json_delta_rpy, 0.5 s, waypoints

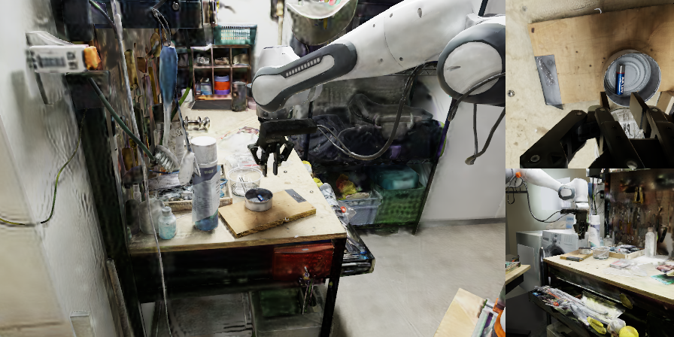R 652 -27 127, 1 1 -100, 44 90 1, 30. Camera 74 631 564, 63 -64 -44, -71 -70 1

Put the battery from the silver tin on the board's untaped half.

{"arm": {"position": {"x": 22.2, "y": 7.3, "z": -1.7}, "rotation": {"roll": -0.6, "pitch": 0.9, "yaw": -2.1}}}
